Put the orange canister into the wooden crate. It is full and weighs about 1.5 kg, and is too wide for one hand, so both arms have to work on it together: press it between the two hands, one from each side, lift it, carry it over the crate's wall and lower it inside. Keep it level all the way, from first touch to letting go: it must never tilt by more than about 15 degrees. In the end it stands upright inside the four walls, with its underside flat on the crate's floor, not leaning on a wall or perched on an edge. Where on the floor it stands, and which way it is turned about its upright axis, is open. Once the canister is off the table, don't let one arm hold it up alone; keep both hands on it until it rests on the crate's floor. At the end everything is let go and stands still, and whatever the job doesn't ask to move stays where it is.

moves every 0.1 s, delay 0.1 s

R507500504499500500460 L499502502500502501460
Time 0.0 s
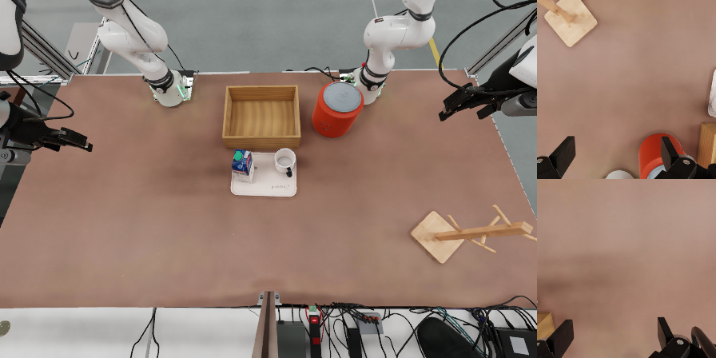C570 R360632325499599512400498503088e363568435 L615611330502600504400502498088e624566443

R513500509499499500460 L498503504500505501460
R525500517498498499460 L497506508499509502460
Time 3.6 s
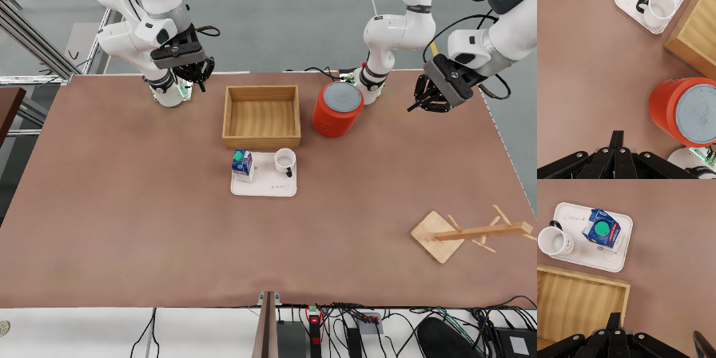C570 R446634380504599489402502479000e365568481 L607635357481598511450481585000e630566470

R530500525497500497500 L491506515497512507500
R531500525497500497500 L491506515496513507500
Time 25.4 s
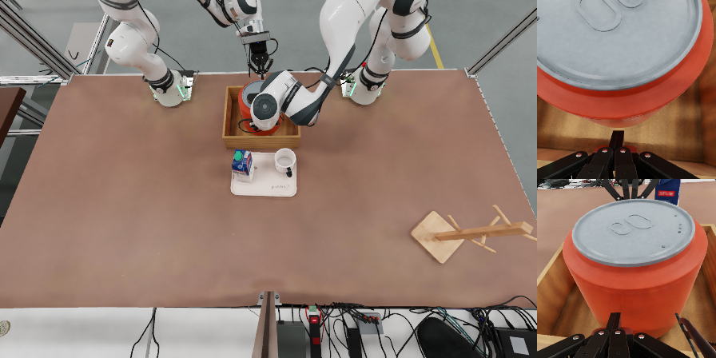C570 R491697448511563423401503488007e401574457 L492699386499591542600498508007e580586424

R485444511499503503540 L499441484502500500540
R484433505498502503540 L500434488503500499540
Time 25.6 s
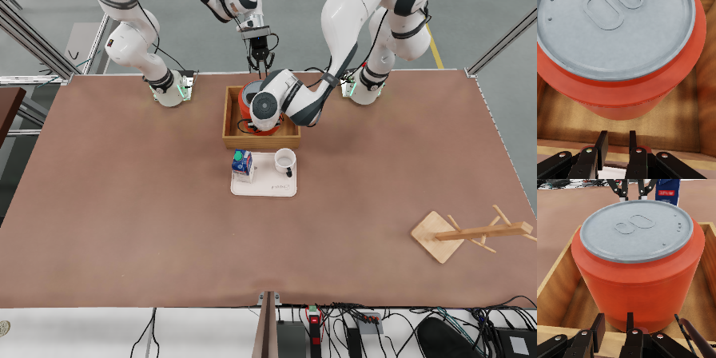C570 R492693451511564424401504489034e399573458 L492694383499591542600498507032e581586424

R483430502498501503540 L502431492502500499540
R482442498498501503536 L502441496502499499538
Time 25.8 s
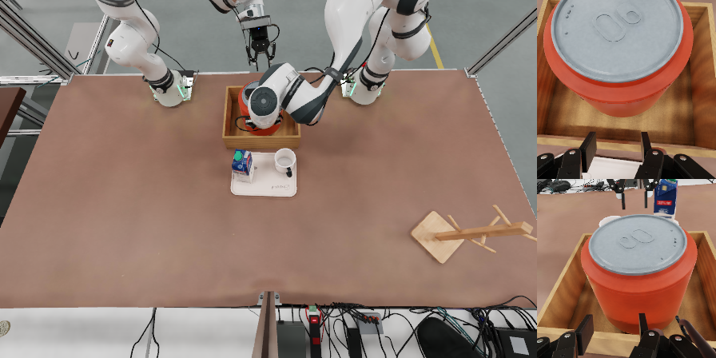C570 R492683454511564424401504490059e394571461 L491685381499591542600499506056e582585424

R481455496498501504522 L502453499502498498526
R481475494499501504509 L503471501502498498514
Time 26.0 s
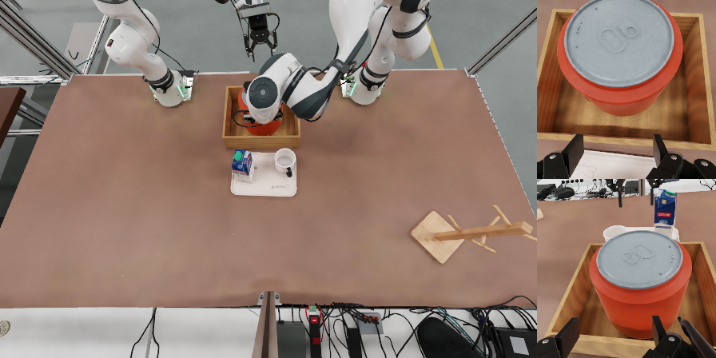C570 R492674455512563424401505489083e388569464 L491677379498591542600499505080e583584424

R483489493499502505500 L503484502502498498500
R483498492500502505500 L503491503502498498500
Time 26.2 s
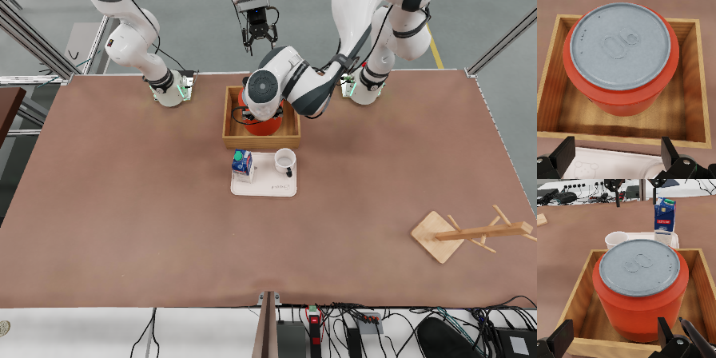C570 R492670455512563423401506489088e385568465 L491673379498591542600499505088e584584424

R483501493500502506500 L503492503502498498500
R484501493500502506500 L503492503502498498500
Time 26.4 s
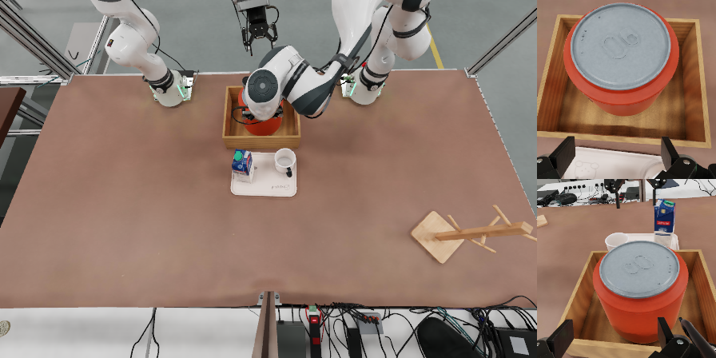C570 R492669455512563423401506489088e384568465 L491673379498591542600499505088e584584424

R484501493500502506500 L503492503502498498500
R487500494500501504500 L502493503502498498500
